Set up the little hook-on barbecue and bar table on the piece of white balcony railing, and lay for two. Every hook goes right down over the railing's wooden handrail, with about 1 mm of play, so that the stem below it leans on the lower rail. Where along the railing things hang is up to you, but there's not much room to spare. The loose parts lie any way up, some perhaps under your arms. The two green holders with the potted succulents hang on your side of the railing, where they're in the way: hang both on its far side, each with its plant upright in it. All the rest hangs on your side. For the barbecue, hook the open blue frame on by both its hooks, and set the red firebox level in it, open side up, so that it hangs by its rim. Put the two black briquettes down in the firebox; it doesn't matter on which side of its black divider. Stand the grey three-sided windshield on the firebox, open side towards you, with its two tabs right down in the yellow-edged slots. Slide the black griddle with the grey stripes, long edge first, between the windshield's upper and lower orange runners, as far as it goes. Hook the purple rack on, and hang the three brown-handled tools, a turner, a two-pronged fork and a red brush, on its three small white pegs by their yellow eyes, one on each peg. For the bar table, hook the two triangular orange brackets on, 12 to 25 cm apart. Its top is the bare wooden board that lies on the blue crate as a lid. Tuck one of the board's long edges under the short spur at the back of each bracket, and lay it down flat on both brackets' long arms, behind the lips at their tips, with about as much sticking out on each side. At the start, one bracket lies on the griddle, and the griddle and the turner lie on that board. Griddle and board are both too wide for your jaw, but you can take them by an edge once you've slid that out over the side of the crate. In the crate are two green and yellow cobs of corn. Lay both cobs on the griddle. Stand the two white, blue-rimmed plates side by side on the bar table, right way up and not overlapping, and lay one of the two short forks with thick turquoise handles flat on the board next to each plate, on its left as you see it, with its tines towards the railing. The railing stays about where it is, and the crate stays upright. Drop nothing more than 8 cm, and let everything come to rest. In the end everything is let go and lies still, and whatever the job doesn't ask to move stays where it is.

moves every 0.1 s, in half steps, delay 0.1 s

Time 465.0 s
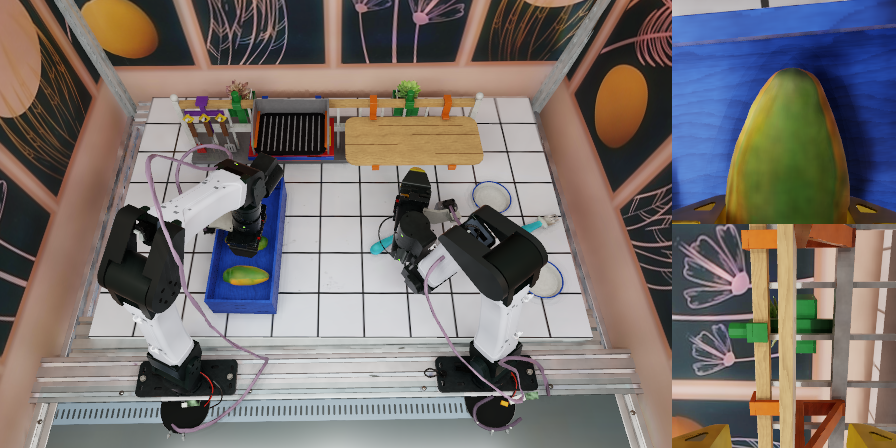C561 R546702391518496598501600504044 L452726360483599502510500599034

L495406493502504501500
L493398487501508503490
L497390494502518505490
L501390498502528508504
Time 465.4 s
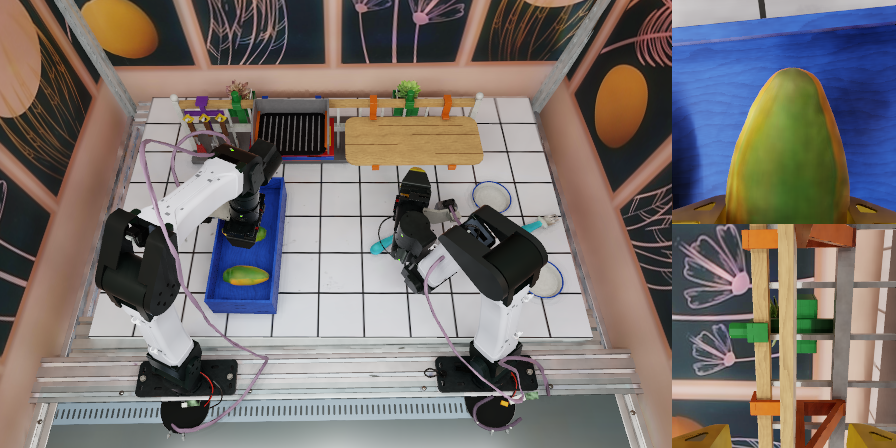C561 R546702391518496598501600504044 L452715361483599502512500599034

L506394506502538510500
L508398511501544514490
L512402520501550514490
L514412525502552517504
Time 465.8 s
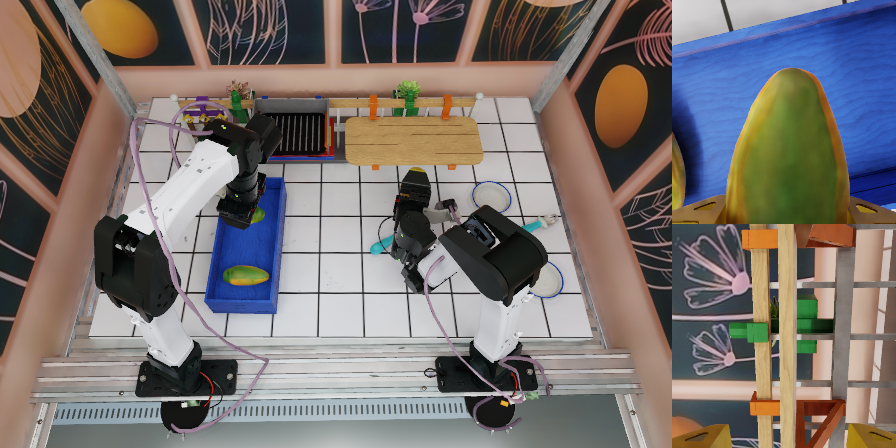C561 R546702391518496598501600504044 L453701365482598509525496597034

L513428530502554517500
L514436533504554518490
L519448540508554515490
L526456548513554514504
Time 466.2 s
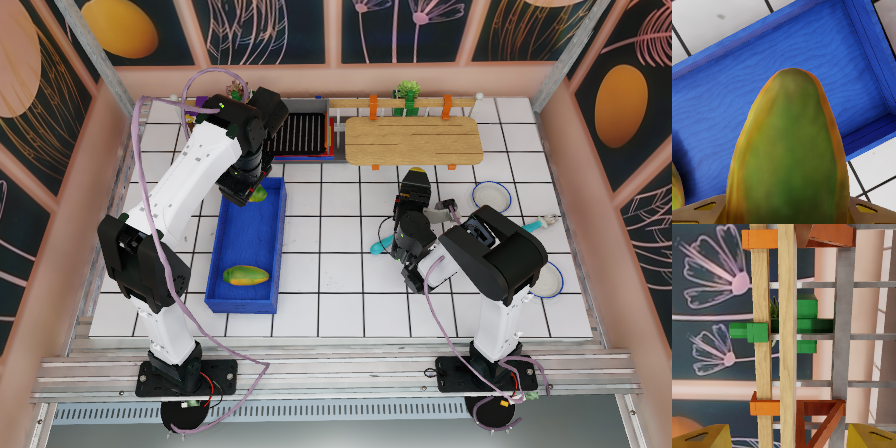C561 R546702391518496598501600504044 L457687372481596520550492586034

L529466552516552513500
L534470559519552510500
L536472565520552509490
L537470570522554510490
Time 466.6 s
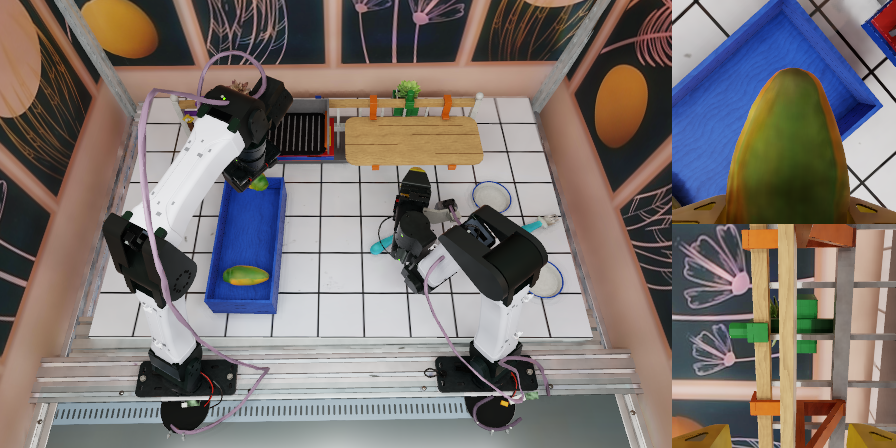C561 R546702391518496598501600504044 L459683378481594528570493571034

L536468572523554508504
L535468571523554508500
L535466571524552506500
L536466572524552506490
